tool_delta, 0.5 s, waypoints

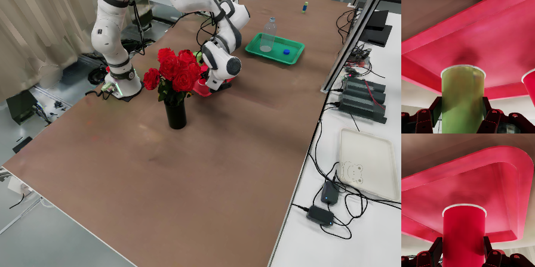R 9 775 983, -32 65 68, -91 0 -42, 59. L -24 775 1134, -72 65 -22, 29 0 -96, 59. Camera 856, -2 80 60, 100 2 0

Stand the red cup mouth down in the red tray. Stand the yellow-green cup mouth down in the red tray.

R500501499500500500499 L505499501500502500499
